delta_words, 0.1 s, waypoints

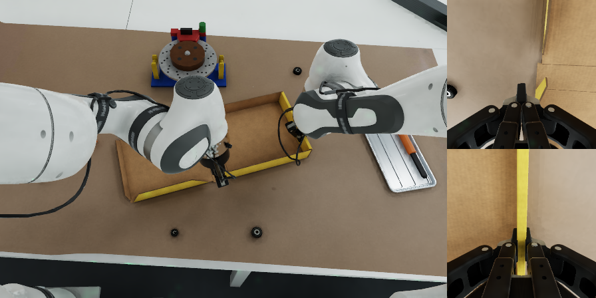R 262 808 495, 1 100 -1, 95 0 31, 10. L 21 775 342, 16 98 -7, -28 12 95, 0. Camera 837, 3 87 49, 100 -4 0

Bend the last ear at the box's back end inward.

R left 2 up 1 near 3 tipaway 1 cw 1 close 10 L right 2 down 22 near 7 tipnear 1 ccw 1
